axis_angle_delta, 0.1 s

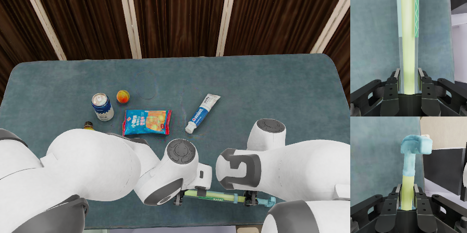R 251 -256 64, -32 2 -95, -95 5 32, 18. L 271 -39 53, -1 1 -100, -99 10 1, 27. Camera -8 -46 1052, 49 3 -87, 4 -100 -1

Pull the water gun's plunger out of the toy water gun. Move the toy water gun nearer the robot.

right position: -0.8 1.0 -0.6; rotation: 0.00 -0.13 0.99 4.0; gripper: 0.0
left position: -3.4 0.9 -0.5; rotation: -0.07 -0.10 0.99 6.6; gripper: 0.0
